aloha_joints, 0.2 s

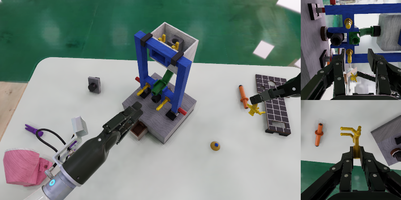R joints 127 -40 -85 67 -81 -77 -92, 492 -278 199, 26 25 -93, -33 93 16, 12. L joints -44 56 58 -53 -23 56 -12, 472 52 172, 76 -65 0, -1 -1 100, 40. Camera 238 -3 651, 49 4 -87, 2 -100 -3
[-0.763, 0.985, 1.004, -0.926, -0.403, 0.969, -0.207, 0.42, 2.210, -0.691, -1.489, 1.162, -1.419, -1.339, -1.613, 0.13]

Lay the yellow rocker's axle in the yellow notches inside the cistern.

[-0.763, 0.985, 1.004, -0.926, -0.403, 0.969, -0.207, 0.43, 2.286, -0.689, -1.444, 1.153, -1.366, -1.396, -1.703, 0.00]
